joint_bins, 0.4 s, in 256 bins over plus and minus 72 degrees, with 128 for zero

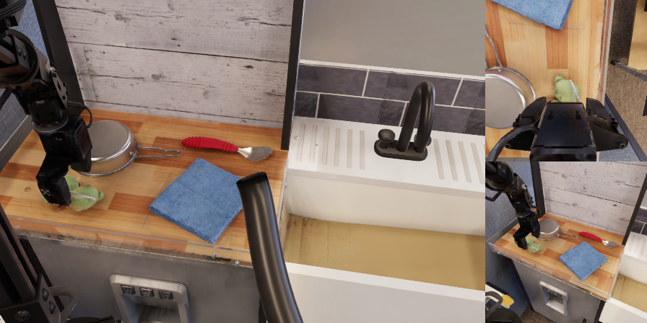R joints 25 8 35 2 45 114, 241 126 183, 1 0 -100, -100 0 -1, 50. Camera -121 -158 618, 70 13 -70, 18 -98 0

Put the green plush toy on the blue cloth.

128 132 129 128 123 128 255
